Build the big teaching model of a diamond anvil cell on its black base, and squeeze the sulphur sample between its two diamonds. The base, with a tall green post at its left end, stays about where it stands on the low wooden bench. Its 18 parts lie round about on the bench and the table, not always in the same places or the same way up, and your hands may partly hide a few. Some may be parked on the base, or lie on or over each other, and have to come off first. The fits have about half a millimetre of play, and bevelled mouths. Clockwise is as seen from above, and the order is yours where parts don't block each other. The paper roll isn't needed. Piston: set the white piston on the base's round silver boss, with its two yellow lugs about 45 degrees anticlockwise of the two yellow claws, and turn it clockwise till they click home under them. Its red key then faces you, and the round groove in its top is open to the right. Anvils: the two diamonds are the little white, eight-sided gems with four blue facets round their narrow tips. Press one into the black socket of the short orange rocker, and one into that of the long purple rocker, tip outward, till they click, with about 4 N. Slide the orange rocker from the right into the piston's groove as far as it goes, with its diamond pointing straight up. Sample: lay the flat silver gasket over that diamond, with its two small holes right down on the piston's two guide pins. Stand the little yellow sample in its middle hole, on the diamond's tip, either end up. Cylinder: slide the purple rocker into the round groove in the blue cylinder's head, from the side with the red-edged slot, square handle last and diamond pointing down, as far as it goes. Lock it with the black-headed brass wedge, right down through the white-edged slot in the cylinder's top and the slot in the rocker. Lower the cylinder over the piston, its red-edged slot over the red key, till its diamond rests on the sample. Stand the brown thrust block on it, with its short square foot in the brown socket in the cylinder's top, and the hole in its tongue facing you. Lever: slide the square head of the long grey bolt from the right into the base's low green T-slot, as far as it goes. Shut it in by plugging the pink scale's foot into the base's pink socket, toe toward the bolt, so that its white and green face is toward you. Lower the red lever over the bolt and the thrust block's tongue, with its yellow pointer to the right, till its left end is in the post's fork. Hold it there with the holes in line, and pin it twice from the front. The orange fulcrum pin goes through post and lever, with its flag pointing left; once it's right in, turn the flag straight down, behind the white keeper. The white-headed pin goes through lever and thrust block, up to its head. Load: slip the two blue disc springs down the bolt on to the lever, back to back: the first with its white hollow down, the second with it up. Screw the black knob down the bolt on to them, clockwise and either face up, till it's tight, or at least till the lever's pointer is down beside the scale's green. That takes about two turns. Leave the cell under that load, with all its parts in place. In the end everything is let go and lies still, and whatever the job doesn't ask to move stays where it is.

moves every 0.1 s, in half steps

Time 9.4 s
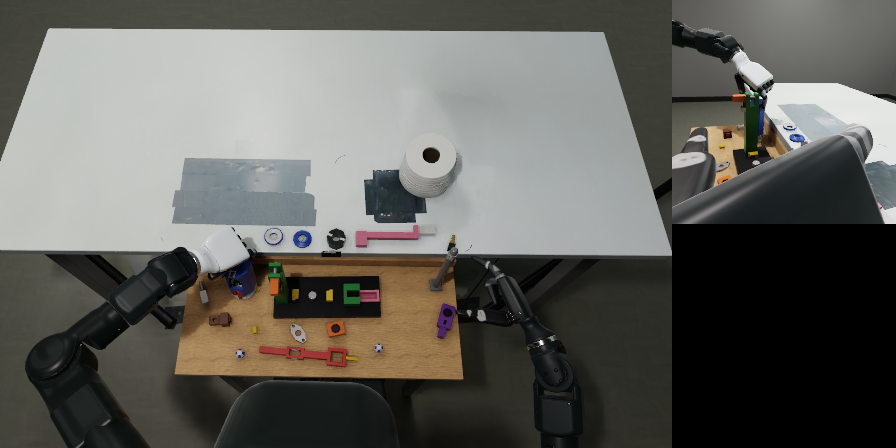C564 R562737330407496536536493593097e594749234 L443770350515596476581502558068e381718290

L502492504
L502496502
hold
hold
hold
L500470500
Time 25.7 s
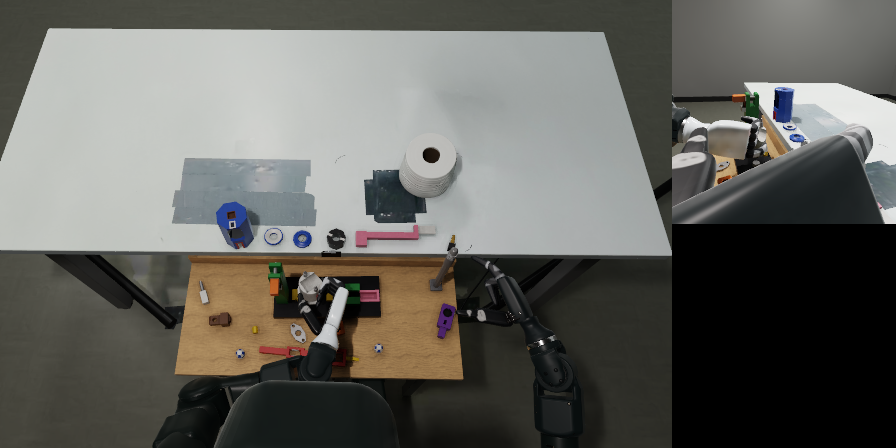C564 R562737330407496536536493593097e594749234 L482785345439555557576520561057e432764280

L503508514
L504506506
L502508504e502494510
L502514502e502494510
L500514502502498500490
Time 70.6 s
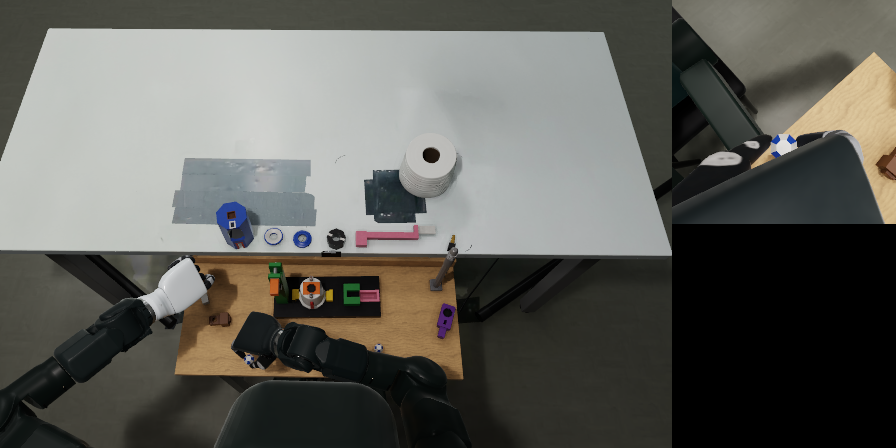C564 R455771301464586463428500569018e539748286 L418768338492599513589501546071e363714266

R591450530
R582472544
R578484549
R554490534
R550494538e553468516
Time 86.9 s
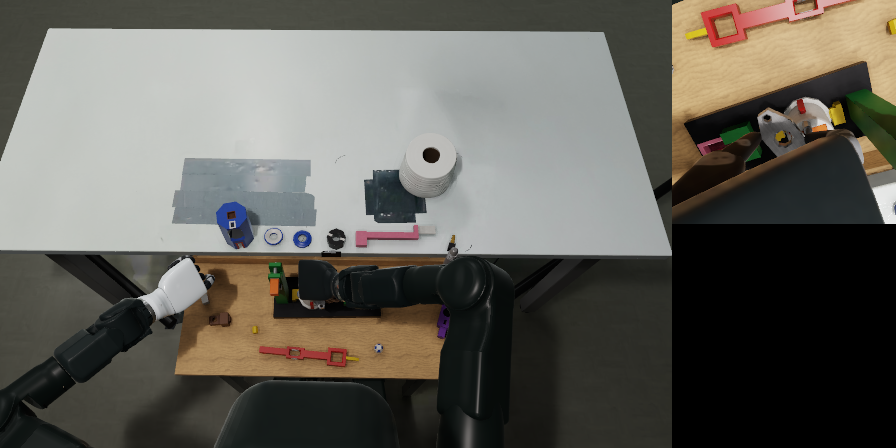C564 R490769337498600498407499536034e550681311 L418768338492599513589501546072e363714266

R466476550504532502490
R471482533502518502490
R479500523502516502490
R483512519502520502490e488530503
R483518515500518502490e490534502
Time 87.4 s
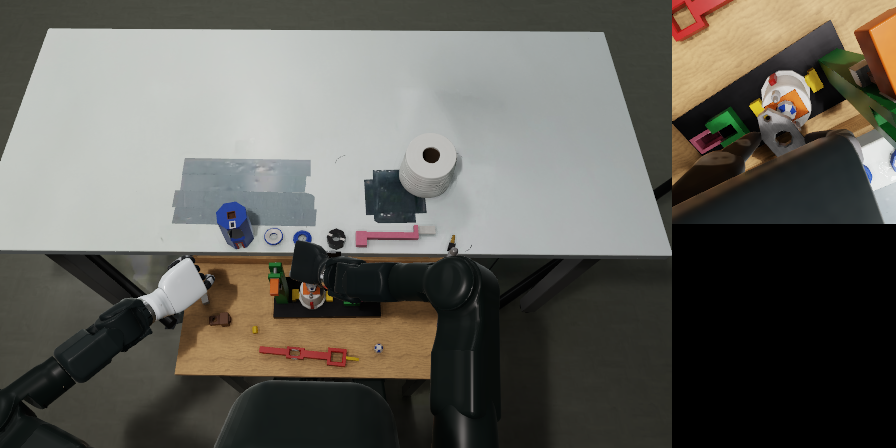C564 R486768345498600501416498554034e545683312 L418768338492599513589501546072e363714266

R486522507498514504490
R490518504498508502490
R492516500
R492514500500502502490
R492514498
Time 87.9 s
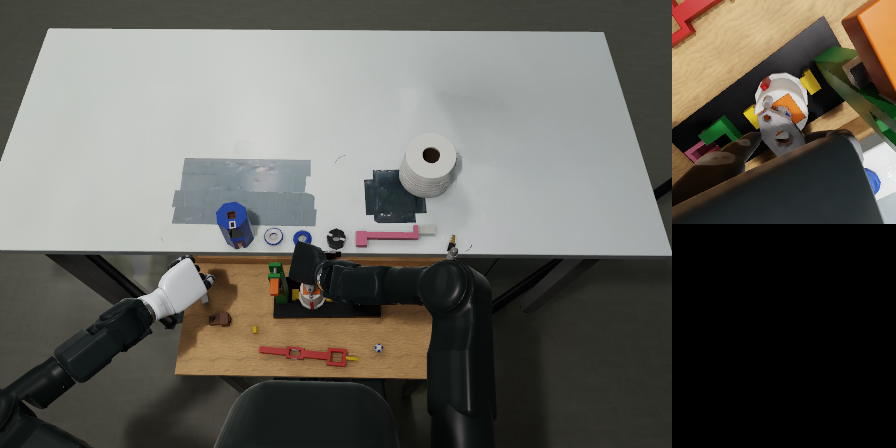C564 R485772346498600500419498558034e544687312 L418768338492599513589501546072e363714266

R494514500500502502490
R494508500e506518500
R494502500e506514500
R496500500
hold
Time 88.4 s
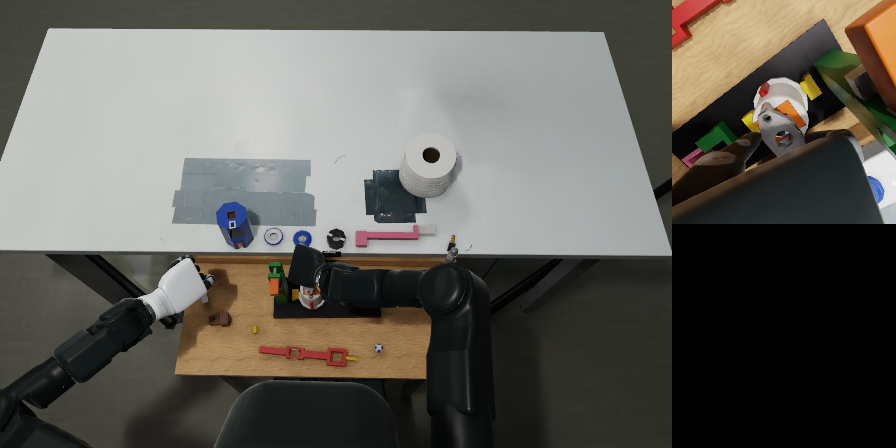C564 R485774345498600500419498559034e544690312 L418768338492599513589501546072e363714266

R496496502
R496494504
R496496502
R498498502
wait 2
R506500500
R512502499
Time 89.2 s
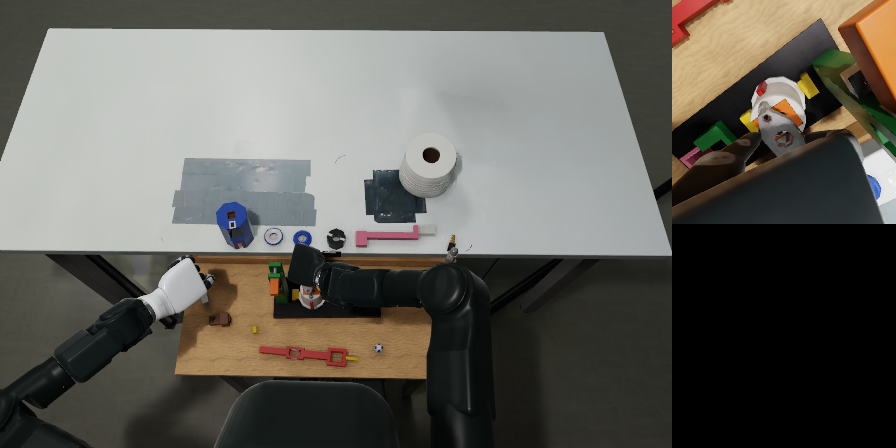C564 R484774346497600500419497559034e544690312 L418768338492599513589501546072e363714266

R514502499
R510504498
R504502496
R502502496
hold
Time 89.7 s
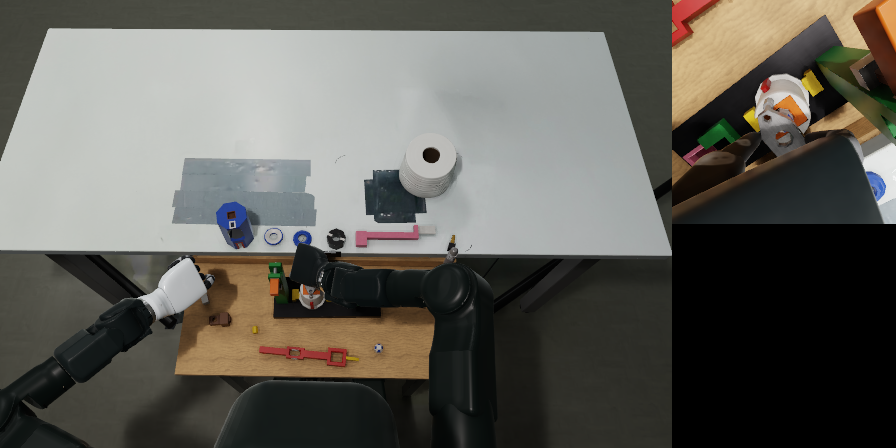C564 R486774346497600500419497559034e546690312 L418768338492599513589501546072e363714266

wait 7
R498504500
R496506500
R496512498
R498514500
R498514498
R498508498e504516498
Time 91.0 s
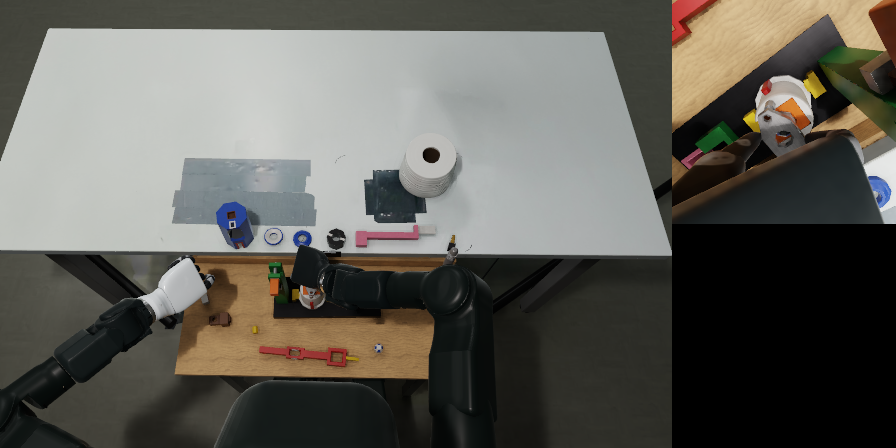C564 R486776345497600501419497559034e546692312 L418768338492599513589501546072e363714266

R498504498e504514498
R500504498
hold
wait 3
R502502502
R506506502
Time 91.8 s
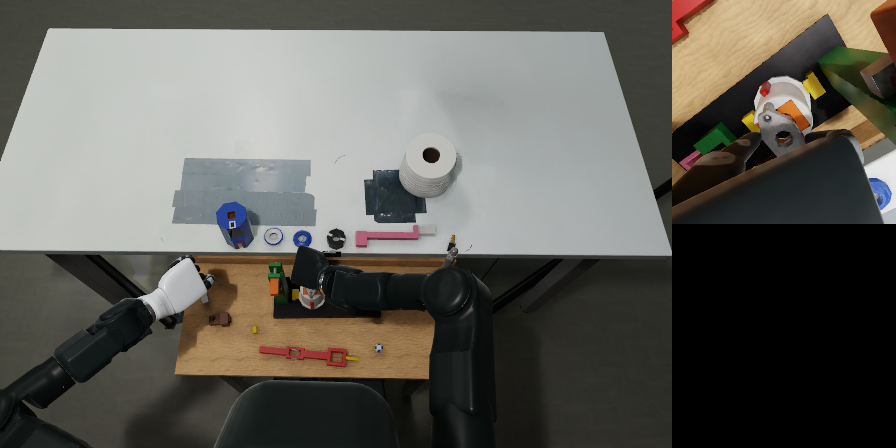C564 R486776345497600501419497559034e546694311 L418768338492599513589501546072e363714266

R504510500
R500514498498500500490
R500510498
R500504500
hold
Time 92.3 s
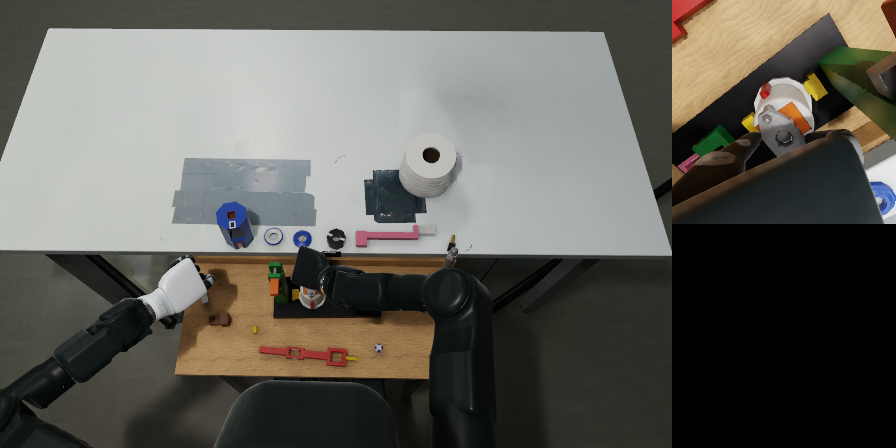C564 R486778345496600500419497559034e546695311 L418768338492599513589501546072e363714266

hold
R502502500500500500520
R502502500500500500520
R500502500500500500512
R500500500500500500505
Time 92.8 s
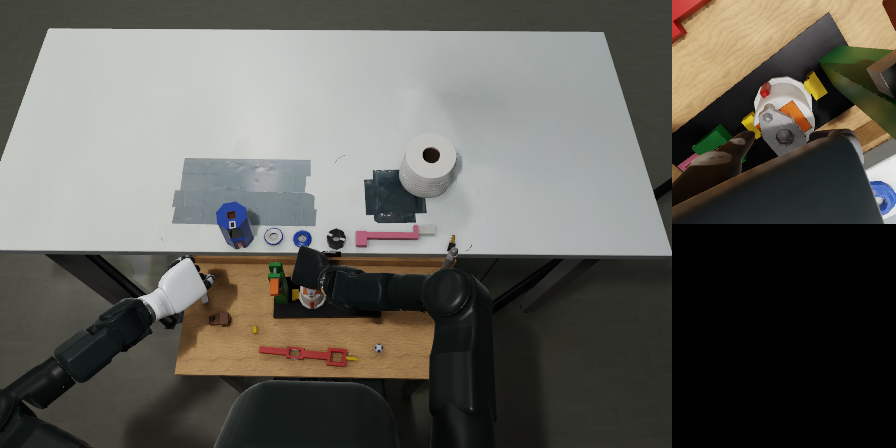C564 R486778346496600500420497559043e547695311 L418768338492599513589501546072e363714266

hold
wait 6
R502476502500504502500 L518514493492504496500
R506454504498506504500 L535528486484510495500
R524454499497514514500 L553540482476514493460
R542462502499524522500 L561544481474518491460
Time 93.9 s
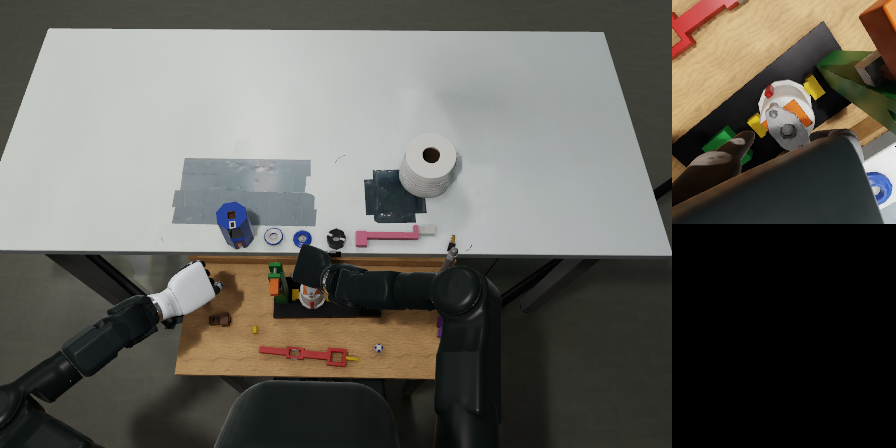C564 R487772344490600499423493563044e551693311 L424772335496600501591503540043e365716269

R542482498497520516500e571516485 L546530490482512493480
R550496492493520516500e575532479 L546530488482512493500e520496539
R554496492493524520500 L551538482476516491500e524494547
R548504492495520514500 L540530490482514495500
R552502494495520516500 L544530492484514495500
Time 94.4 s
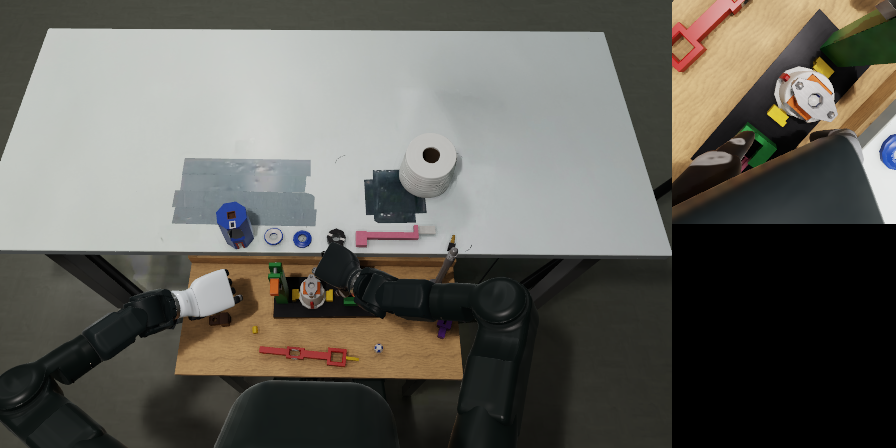C564 R496770343478598498434487574044e565696307 L433780331501599485595504530032e370717277

R552496492493524522500e576542461 L551538484478516491500
R544500490495520516500e564542463 L543534486480512493500e530496543
R556510491493522516500 L544536488480512493500e534492549
R557510485491524520500 L546542488478516493500
R544504490495520516500 L538532492484514495500
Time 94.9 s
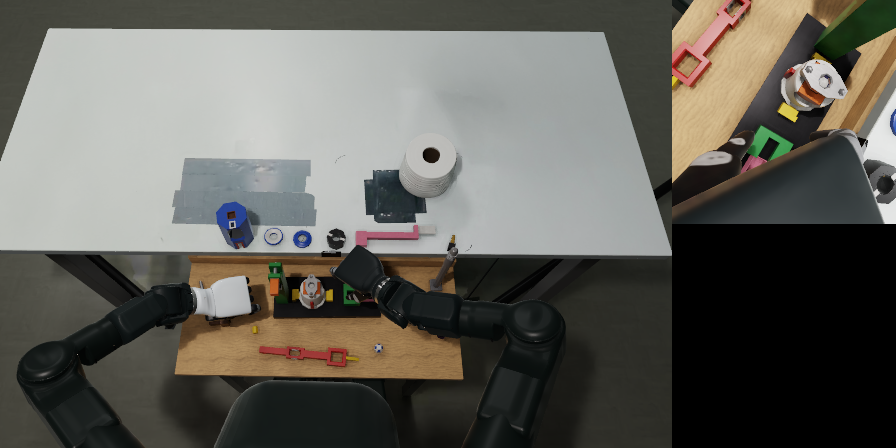C564 R505769340460592499451480585044e580704298 L443788326505594465598501518032e378718288

R554506492493522516500e558542449 L534538488484514495500
R555502487493526522500e563552437 L531546487478514493500
R569512481491530526500 L516552491484512501500e563474565
R577522475487532525500 L506546496496510504500
R575516481489532525500 L504524500
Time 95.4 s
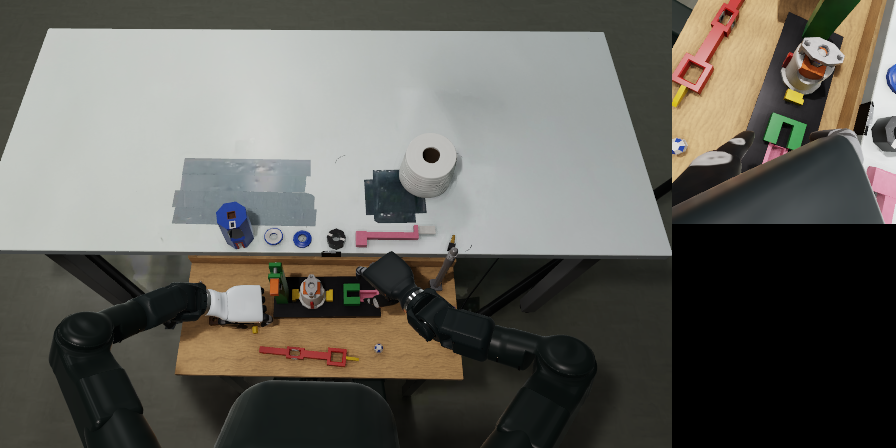C564 R515767338443582505474476593044e593714285 L448797323506589454599499510032e389715299

R573514481489532527500 L500510500
R571518475487530525500 L500506498e515480517
R571516477489530525500 L502504498e519476521
R569512479491530524500e537534422
R569514479489530525500e532534420 L504496506
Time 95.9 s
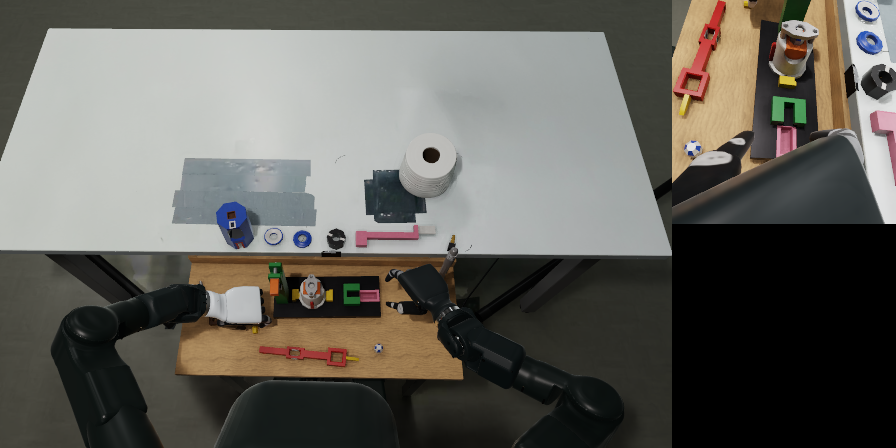C564 R528767336429569515500478598044e602720271 L447799323505588454599499510032e391713301

R569520475487530527500 L504498502
R569522473489530527500 Le519480517
R569516477489530525500 Le521476519
R565516477489528523500
R543514484493518514500 L502498502
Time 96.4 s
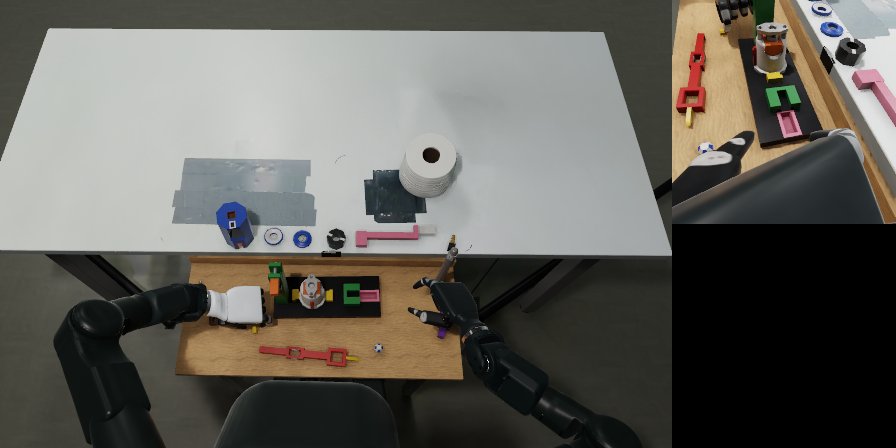C564 R542768332420552529528489595044e608725255 L447799323505589454600500510032e393710303

R537512484494514510500 L500500500
R534506488497516512500 Le517482515
R536504492497516512500 Le521480517
R528508491494512510500
R520506493496508506500
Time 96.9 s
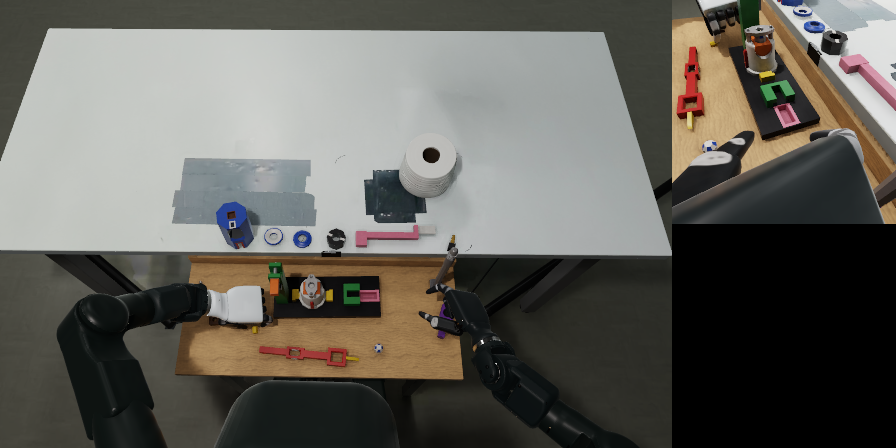C564 R547769330419546536539496592044e609725249 L447799323505589454600499510032e396708305

R518502495498506504500
R518500497498508506500
R520500497498510508500 Le519486513
R520502495498508508500 Le519486513
R518502495498508506500e508488496
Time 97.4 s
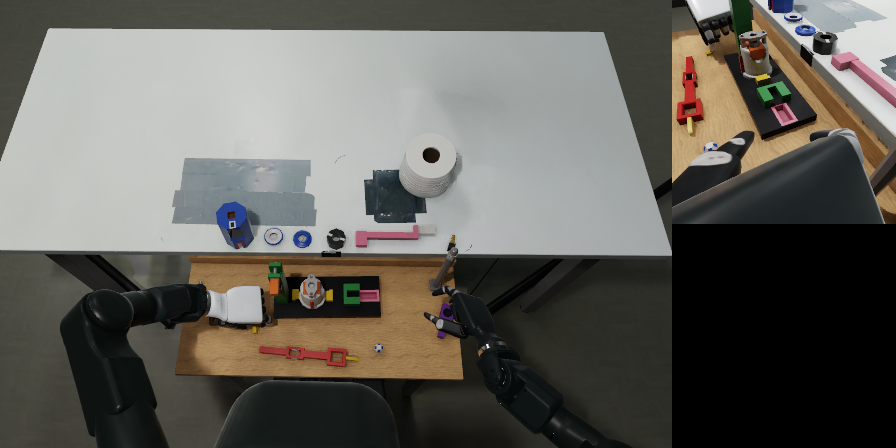C564 R550769329418541540544500590044e610726247 L447799323505589454599499510032e397707306

R514502497e506486502
R506500500
R502494506
R502494504
R502496502
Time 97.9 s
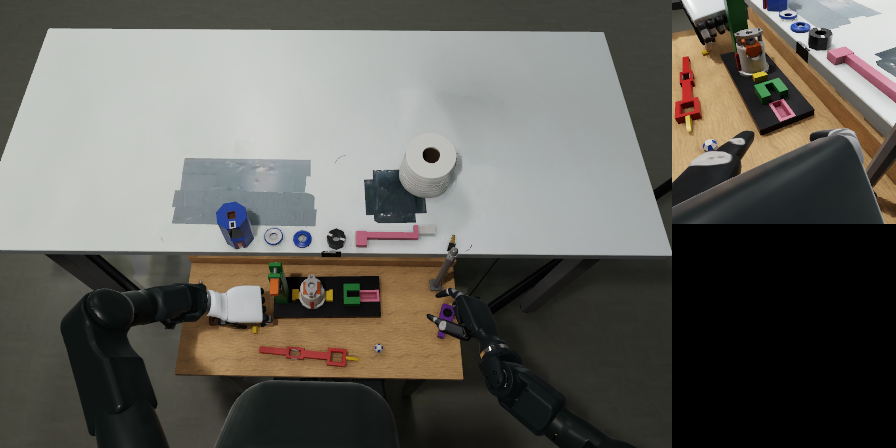C564 R552770329419541542546500589044e611724247 L447799323505589454599499510032e398707306

hold
hold
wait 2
L498508500
L498514500
L498518498
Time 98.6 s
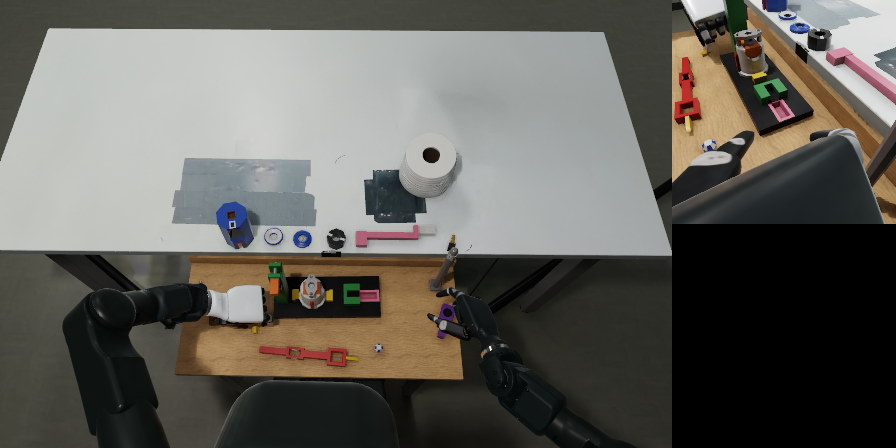C564 R552770329419541542546500589044e611724247 L448799323506589454599498510032e398707307

L496520496
L496520498
L494520498
L496514496
L496508496
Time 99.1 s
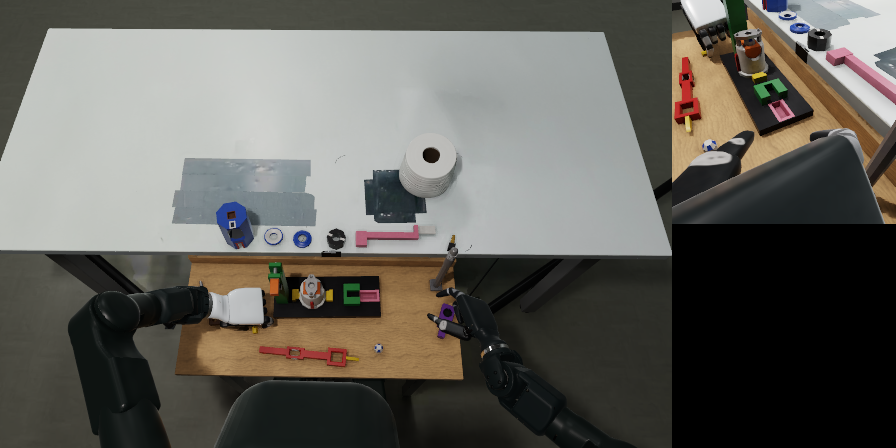C564 R552770329419541542546500589044e611724247 L448802323506589454599498510032e399710306

L496504498
L496504500500500502471
L498504500500500502471
L498504500500500502493
L496504500500500502493
L496502500500500502493
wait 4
L498478502
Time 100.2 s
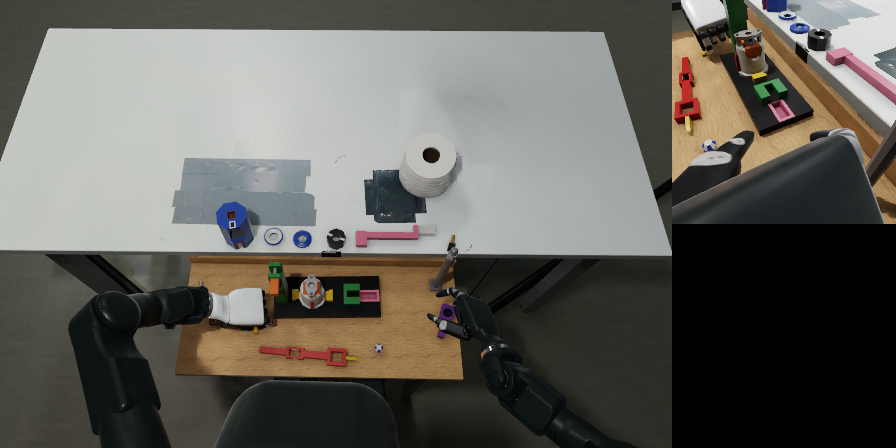C564 R552770329419541542546500589044e611724247 L448803323506589454599499510011e399709306

L496454504504498502493
L498444502518494507493
L500446504531490511493
L506450492533490511493
L505452486531490511493
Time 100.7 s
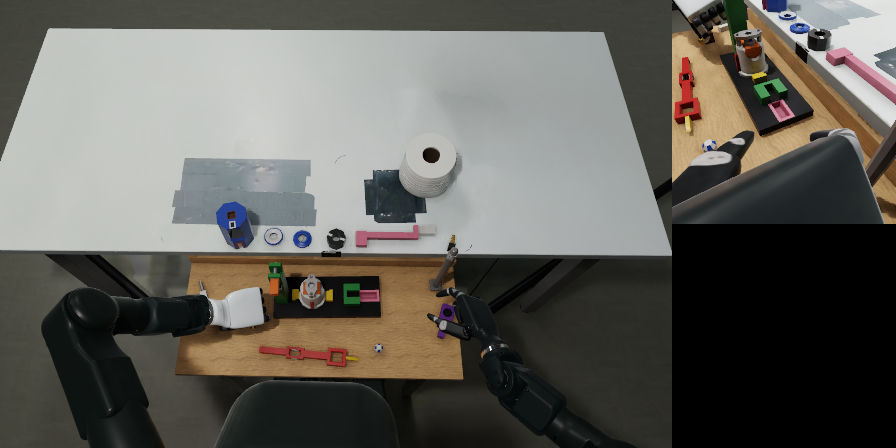C564 R552770329419541542546500589044e611724247 L447795324498596474598506517011e393701304

L503454484531490513493
L505456482531490513493e455506468
L509460480531492513493e425558435
L509464476530486507493
L501472470526484507493
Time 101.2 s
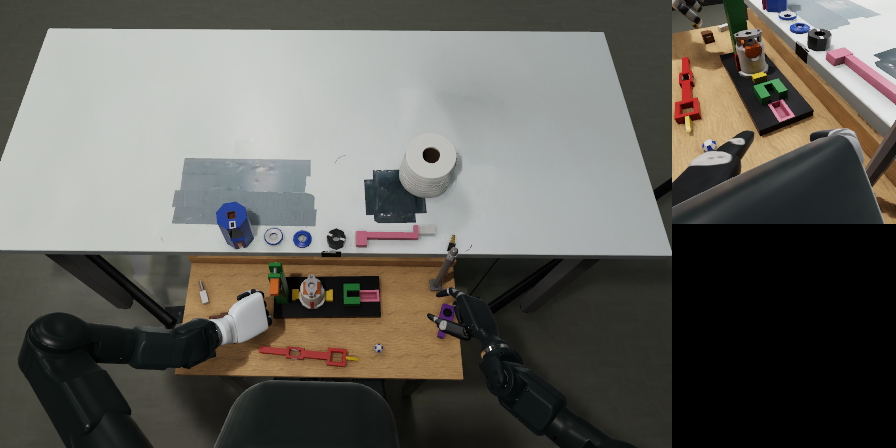C564 R552770329419541542546500589044e611724247 L447786324484599506595514528011e382707295

L502476464524486507493
L502476466526488509493e484584453
L506476466526488509493e496578464
L508480464524490509493
L514480465525492511493
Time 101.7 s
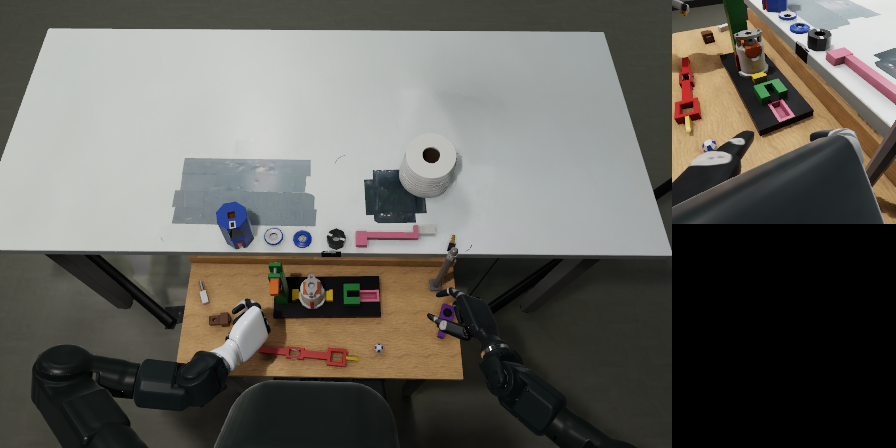C564 R552770329419541542546500589044e611724247 L446778321471591531589514544011e380725286

L517478469527494513493
L523480471527494513493e531592467
L527482475527494513493e535614442
L527484479526490509493
L529490485526490509493
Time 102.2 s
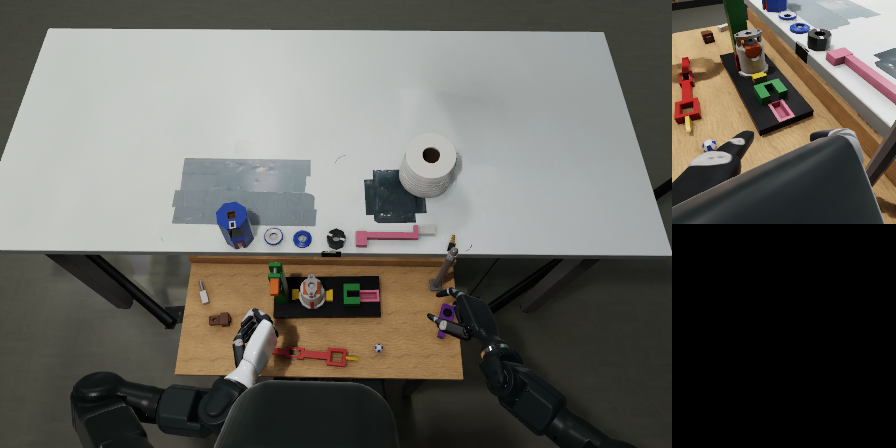C564 R552770329419541542546500589044e611724247 L449772320458575551584512552011e388745279

L530494489527490511493
L534500494527490511493
L538500500527490513493e566566455
L538500506529490515493e566558461
L538504508527490513493
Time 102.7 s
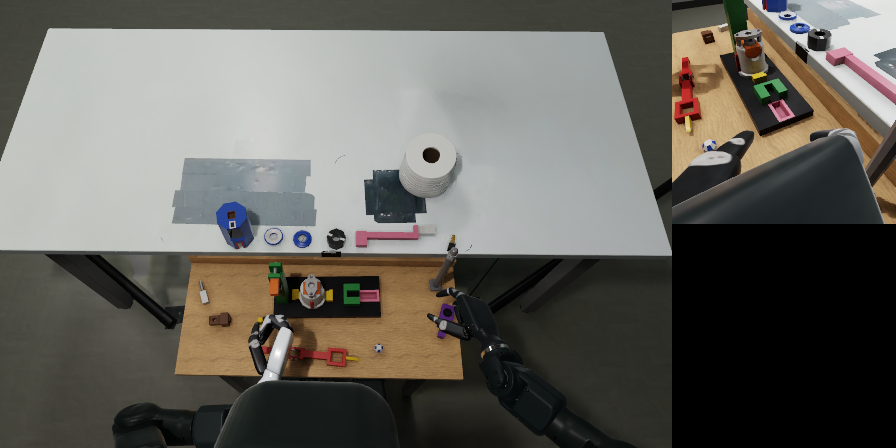C564 R552770329419541542546500589044e611724247 L456768322445552566578503562011e402763267

L551506520514494509493
L567504531
L576494539e575514527
L551490528e551508516
L545494530
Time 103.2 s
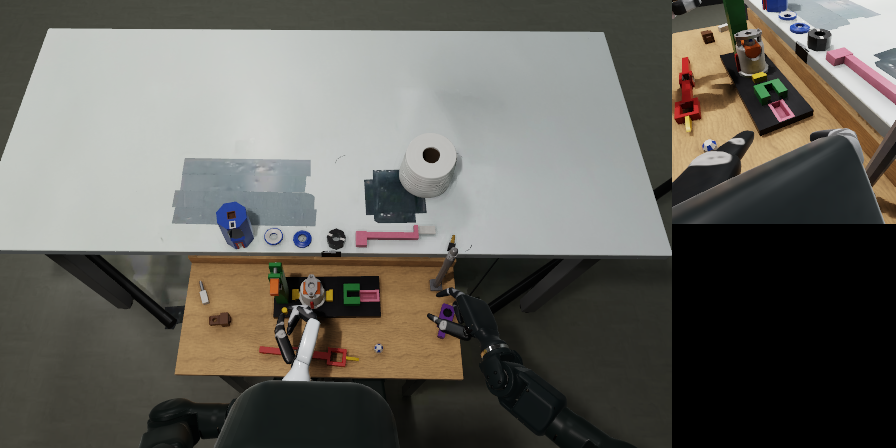C564 R552770329419541542546500589044e611724247 L469769328441546567576502565011e418767270

L552498540
L566494549
L548490534
L534492543
L529498559
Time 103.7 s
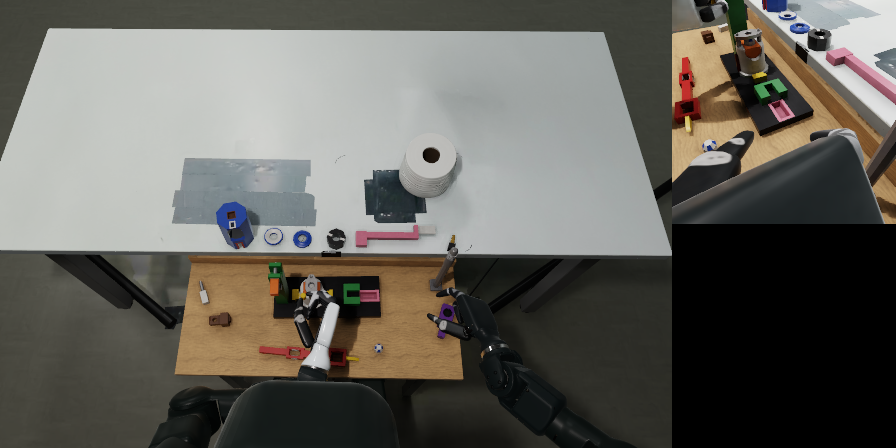C564 R552770329419541542546500589044e611724247 L478770337441546567576503565011e427766276

L527498567e526472549
L522492547e518474541
L511504532
L505520520
L503532514
